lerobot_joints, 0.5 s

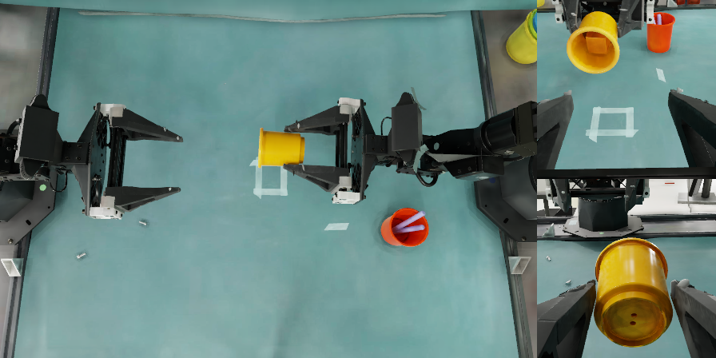R joints -4 16 58 -1 -74 1, 29 -38 140, 7 100 2, 100 -7 0, 49. L joints 0 -16 76 1 -52 0, 1 138 167, -1 -99 -15, -100 1 0, 66. Camera -132 6 668, 21 -1 -98, -1 -100 1
{"right_j1.pos": -4.1, "right_j2.pos": 15.6, "right_j3.pos": 58.1, "right_j4.pos": -0.7, "right_j5.pos": -74.3, "right_j6.pos": 0.9, "right_grip.pos": 74, "left_j1.pos": 0.0, "left_j2.pos": -15.9, "left_j3.pos": 76.2, "left_j4.pos": 0.8, "left_j5.pos": -52.4, "left_j6.pos": -0.5, "left_grip.pos": 99}

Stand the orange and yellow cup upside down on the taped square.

{"right_j1.pos": -11.5, "right_j2.pos": 22.1, "right_j3.pos": 65.6, "right_j4.pos": -0.4, "right_j5.pos": -83.5, "right_j6.pos": 0.8, "right_grip.pos": 54, "left_j1.pos": -0.9, "left_j2.pos": -52.4, "left_j3.pos": 77.6, "left_j4.pos": 0.8, "left_j5.pos": -6.8, "left_j6.pos": -0.4, "left_grip.pos": 100}
